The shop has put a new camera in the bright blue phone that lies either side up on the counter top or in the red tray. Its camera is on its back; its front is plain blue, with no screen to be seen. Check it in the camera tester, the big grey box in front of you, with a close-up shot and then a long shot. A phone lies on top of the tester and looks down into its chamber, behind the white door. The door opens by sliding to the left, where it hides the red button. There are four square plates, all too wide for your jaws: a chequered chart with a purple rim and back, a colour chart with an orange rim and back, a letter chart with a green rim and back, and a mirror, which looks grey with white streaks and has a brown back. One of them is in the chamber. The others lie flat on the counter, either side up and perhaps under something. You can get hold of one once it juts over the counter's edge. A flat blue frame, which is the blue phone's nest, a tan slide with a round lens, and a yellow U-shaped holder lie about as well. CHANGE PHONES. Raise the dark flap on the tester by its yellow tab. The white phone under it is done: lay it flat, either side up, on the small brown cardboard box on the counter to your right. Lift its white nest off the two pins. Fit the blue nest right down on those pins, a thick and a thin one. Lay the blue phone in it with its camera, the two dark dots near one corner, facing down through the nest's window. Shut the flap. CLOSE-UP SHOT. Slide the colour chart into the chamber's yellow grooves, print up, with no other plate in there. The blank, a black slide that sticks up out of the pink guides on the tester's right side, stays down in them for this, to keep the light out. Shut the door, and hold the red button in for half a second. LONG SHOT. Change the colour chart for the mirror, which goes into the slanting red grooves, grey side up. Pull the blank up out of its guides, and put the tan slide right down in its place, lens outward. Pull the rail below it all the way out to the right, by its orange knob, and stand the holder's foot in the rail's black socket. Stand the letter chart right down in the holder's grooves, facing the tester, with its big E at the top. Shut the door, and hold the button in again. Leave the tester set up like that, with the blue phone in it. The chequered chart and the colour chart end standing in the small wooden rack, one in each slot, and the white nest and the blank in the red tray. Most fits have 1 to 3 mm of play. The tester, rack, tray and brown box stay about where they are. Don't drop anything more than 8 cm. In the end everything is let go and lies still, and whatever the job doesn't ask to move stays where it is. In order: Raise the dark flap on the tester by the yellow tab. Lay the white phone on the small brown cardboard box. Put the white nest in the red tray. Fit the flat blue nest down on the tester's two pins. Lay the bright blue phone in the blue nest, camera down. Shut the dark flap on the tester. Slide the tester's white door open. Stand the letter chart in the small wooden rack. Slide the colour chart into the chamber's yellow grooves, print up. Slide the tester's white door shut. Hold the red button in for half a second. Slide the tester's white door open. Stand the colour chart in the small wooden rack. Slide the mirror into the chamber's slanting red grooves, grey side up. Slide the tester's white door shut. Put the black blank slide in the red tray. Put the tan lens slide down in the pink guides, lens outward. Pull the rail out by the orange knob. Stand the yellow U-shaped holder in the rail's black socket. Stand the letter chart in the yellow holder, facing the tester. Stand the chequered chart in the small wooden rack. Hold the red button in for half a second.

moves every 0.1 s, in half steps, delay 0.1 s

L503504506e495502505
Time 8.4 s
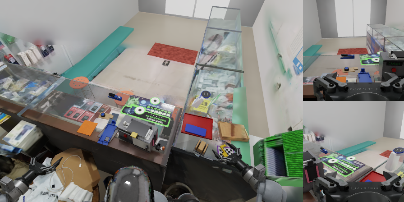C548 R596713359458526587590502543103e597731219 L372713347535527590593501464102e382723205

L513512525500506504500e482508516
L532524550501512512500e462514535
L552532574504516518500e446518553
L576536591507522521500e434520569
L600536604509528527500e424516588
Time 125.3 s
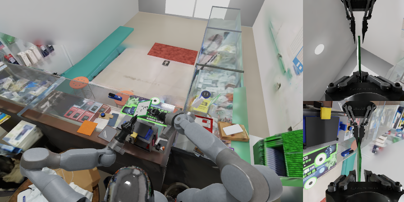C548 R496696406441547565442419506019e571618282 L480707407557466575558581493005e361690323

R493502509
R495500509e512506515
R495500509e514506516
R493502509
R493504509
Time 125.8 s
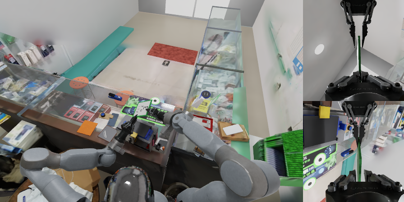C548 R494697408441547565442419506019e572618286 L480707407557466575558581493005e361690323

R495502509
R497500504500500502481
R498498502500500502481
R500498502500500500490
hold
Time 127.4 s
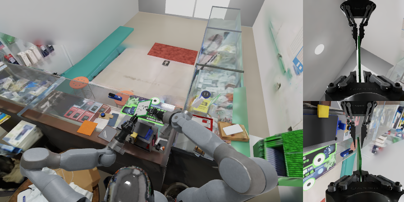C548 R494697409440547565442419506005e571618287 L480707407557466575558581493017e361690323

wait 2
L493504489
L483510478
L478516472
L481514474
L485512478
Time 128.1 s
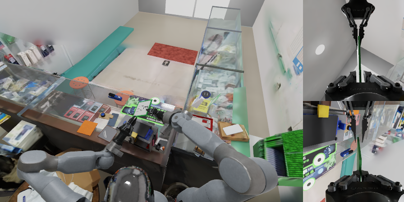C548 R494697409440547565442419506005e571618287 L477708403557466575557582493017e359691320

L488510481
L492508485
L492506487
L493506489
L493506489
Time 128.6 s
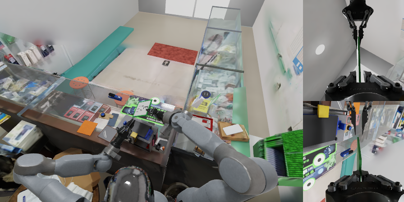C548 R494697409440547565442419506005e571618287 L474710400557466575557582493017e356691316

L495506489
L495506489
L495504493
L496504497
hold
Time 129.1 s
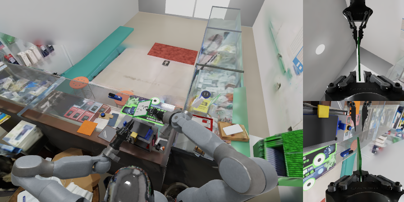C548 R494697409440547565442419506005e572618287 L473711398557466575558582493017e355692315

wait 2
R525520503497502494496e502502502
R594572510487510477496e507502505
R685634509474522457496e511506511
R767670493465530442496e516508514
R676604490475520465496e509506511
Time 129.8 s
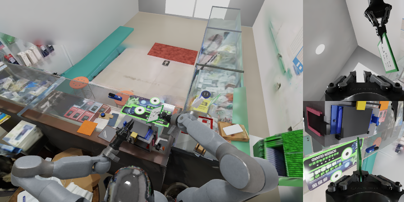C548 R528721409466571562423441525005e573619289 L473711398557466575558581493017e355692314

R703602465471522461496e509506511
R780626421458526441496e514506512
R704588438471522461496e511506511
R674560428474518467496e509506509
R696554407469518458496e509506509
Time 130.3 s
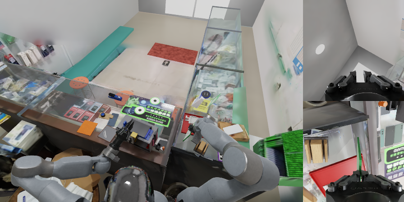C548 R578744394505590543415482549005e575620291 L473711398557466575558581493017e355692314

R661542417474516469496e509506509
R560514466489506489496e504502503
R513500494
hold
hold
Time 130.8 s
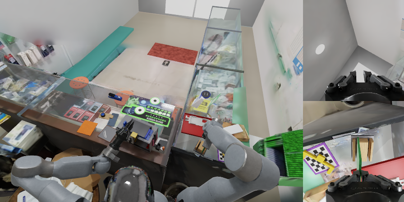C548 R598749383521593531418500557005e576621292 L473711398557466575558581493017e355692314

hold
R502506498502502500496
R505516493
R503524492
R499526494
R498526496
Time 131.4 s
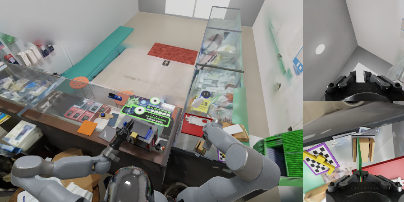C548 R599752383521592532418499557005e578622294 L473711398557466575558581493017e355692314

R498526496
R498526498
R498526498
R498524498
R498520496
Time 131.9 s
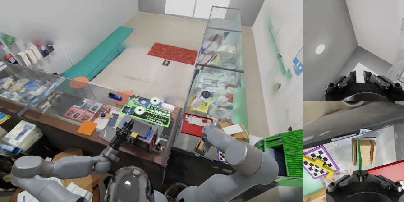C548 R599758383521592532418499557005e579623297 L473711398557466575558581493017e355692314

R498518496
R498516498
R498510498
R498508498
R498510500
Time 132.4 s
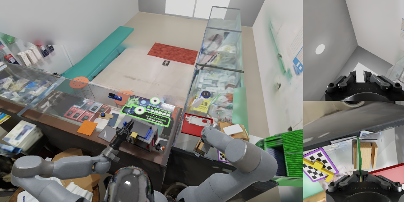C548 R599760383521592532418499557005e580624299 L473711398557466575558581493017e355692314

R498512498
R496512499
R498508498
R498504498
hold
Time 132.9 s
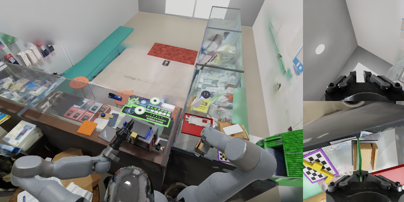C548 R599762383521592532418499557005e581625301 L473711398557466575558581493017e355692314

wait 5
R500500500502500498514
R500500500502500498514
R498500498500500500512
hold
hold
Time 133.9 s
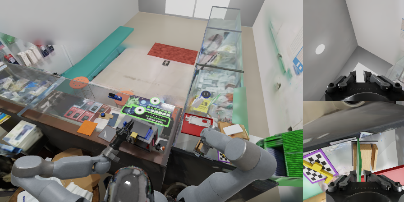C548 R599763383522592532418499557018e580625300 L473711398557466575558581493017e355692314

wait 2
R498486496
R495474493
R492464485
R490458481
R490462485
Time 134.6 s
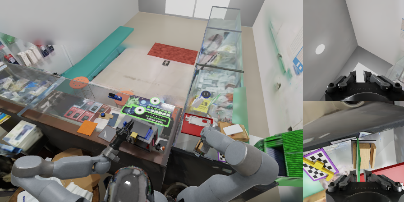C548 R597756381522592532418499557018e578622295 L473711398557466575558581493017e355692314

R493470489
R497486492
R500496496
R500502496
R500502496
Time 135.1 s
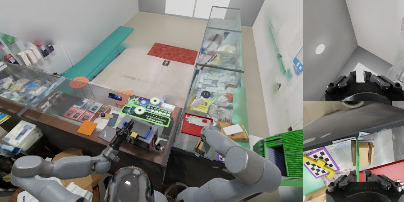C548 R596752379522592532418499557018e576621291 L473711398557466575558581493017e356690315

R500502496
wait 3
L506498503502504504500e502494504
L522496513508514513500e507474507
L532494532518524528500e513446510
L530498547524530545500e521422509
L510506561526530561500e524404499
L476510569527526573500e527394487
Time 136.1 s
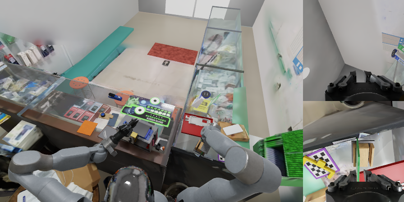C548 R596752379522592532418499557018e576621291 L481712403581480554528596494017e359678314

L439512576524520578500e527396474
L409506576519510572500e526408467
L400496567516502561500e520428467
L427492545511500539500e513456478
L467490522506498515500e507482491
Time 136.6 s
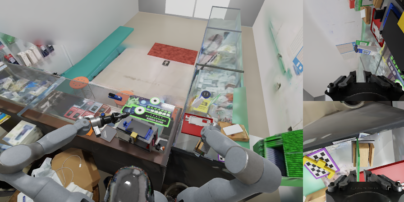C548 R596752379522592532418499557018e576621291 L464714417587521545473596508017e364659309

L491498507
hold
L500496502
L500496502
hold
hold
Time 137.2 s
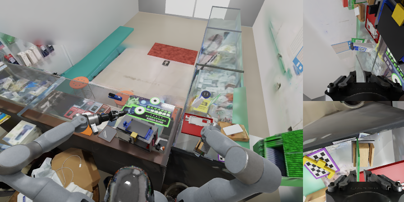C548 R596752379522592532418499557018e576621291 L463714418586522545471595508017e365657309

L491512509500500504500e503500508
L462550533502498516500e511500521
L419604560504496534500e521502540
L377648580504494550500e531506557
L338672591504496562500e541510569
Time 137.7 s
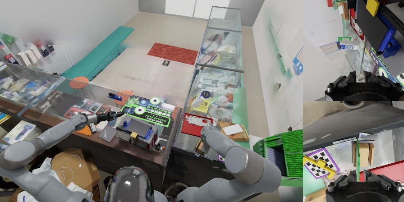C548 R596752379522592532418499557018e576621291 L449733428579540547450586510017e369658316

L307680588503500572500e550518578
L286672579502504580500e552526580
L281650568502510582500e556534578
L290616560500514579500e556540574
L307582552499514575500e553542566
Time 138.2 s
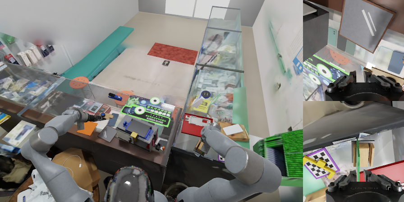C548 R596752379522592532418499557018e576621291 L398775444538582542408534517017e381663334

L342550546498514563500e547540553
L386526536498512549500e537534540
L433512525499508528500e521522524
L471502512501504512500e509510509
L490502501
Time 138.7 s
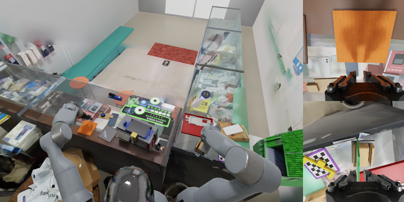C548 R596752379522592532418499557018e576621291 L374782452510591540403500526017e389670343

hold
hold
hold
hold
L500508502498500500518
L500514502498502500518
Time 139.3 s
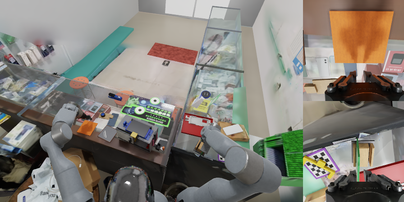C548 R596752379522592532418499557018e576621291 L373783452510591539403499526022e390671344

L500520502500502500531
L500520502500502500521
L502522502500500498526
L502522504500500498516
L502520500500500500514
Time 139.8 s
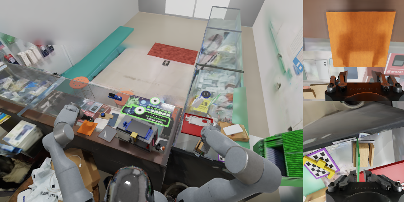C548 R596752379522592532418499557018e576621291 L373788452510592539404500527063e390673345

L499518494500500500507
L497512478
L491506463
L485502447
L487504441
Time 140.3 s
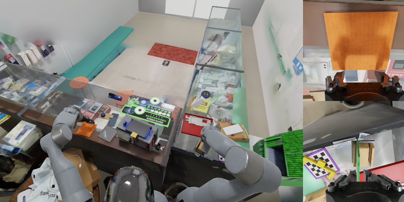C548 R596752379522592532418499557018e576621291 L372789446510591540404499527070e388671343

L491508443e487466475
L494508448e489472479
L495508458
L494508465
L496488480
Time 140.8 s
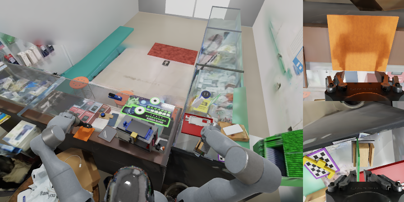C548 R596752379522592532418499557018e576621291 L370789437510591540404499527070e385664337

L499468494
L502452504
L502450504
L500472500
L500494498
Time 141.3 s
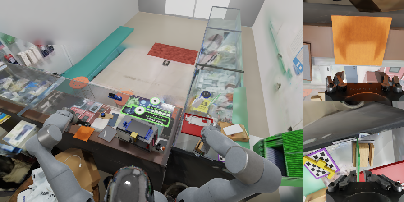C548 R596752379522592532418499557018e576621291 L370779437510591539404499527070e384659334

L500504496
L500504496
L500504496
L500504496
L500504496
L500502498
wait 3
L494498497502498498500e493500493
L478492487507492489500e475498479
L456484473511484478500e452496456
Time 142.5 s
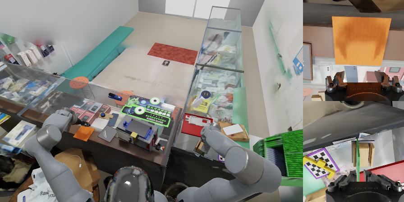C548 R596752379522592532418499557018e576621291 L368780435513590541403502525070e381659330

L436478458516474470500e431498434
L431478446523468461500e419504413
L434480438528464452500e410518396
L439490429531458444500e407536383
L449494428535454439500e410554372
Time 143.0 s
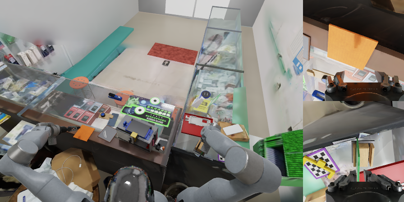C548 R596752379522592532418499557018e576621291 L351774422528570566407537500070e363664309

L467506428538454437500e417576369
L486514433540452433500e430598374
L506526439538452433500e447614384
L526530452536454435500e463626398
L548536464534458435500e479636416
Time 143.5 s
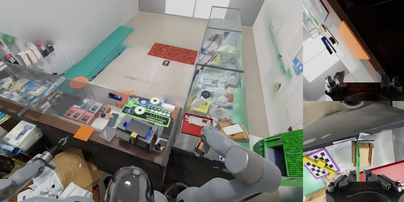C548 R596752379522592532418499557018e576621291 L346779405520526595447584488070e347688280

L563538474529462438500e494636436
L575536485523468443500e507624457
L576526495518472451500e514610470
L571524501513478460500e518594482
L559514505510486470500e515568492
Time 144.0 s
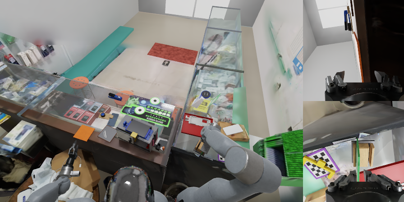C548 R596752379522592532418499557018e576621291 L362789401497503600493600497070e346716267

L537506503506492483500e510538499
L512498502501496494500e504514500
L502496504
L498496502
hold
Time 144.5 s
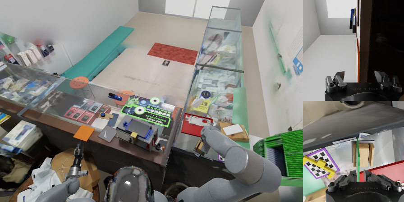C548 R596752379522592532418499557018e576621291 L367790401494501600501600499070e348724266

L498498502
L498496502
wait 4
L497500506500500500478
L498500512500498500478
L498498516502498500471
L500498514502498500483
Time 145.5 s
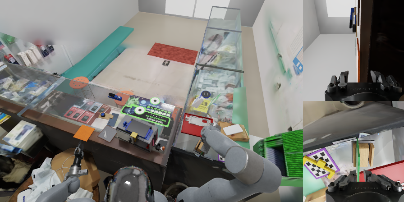C548 R596752379522592532418499557018e576621291 L367789403493501600501600499045e348725267

L495498521500498500473
L495498527500498502480
L496496531500500502487
L496500531
L496500519500500500481
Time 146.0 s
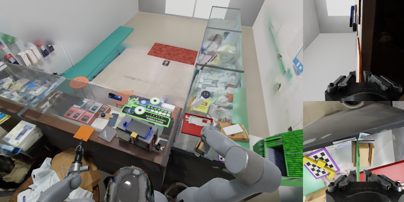C548 R596752379522592532418499557018e576621291 L366789410492501600500600499018e350729268

L499504504500500500481
L502506498500500500490
L502504500
hold
hold
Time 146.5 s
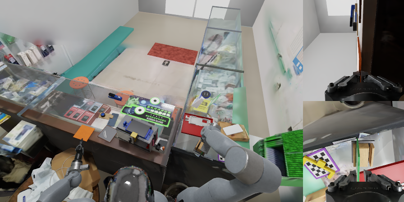C548 R596752379522592532418499557018e576621291 L366789410492501600500600499005e350729268

L500488500
L502474500
L502462500
L502458500
L502474500
L504490500
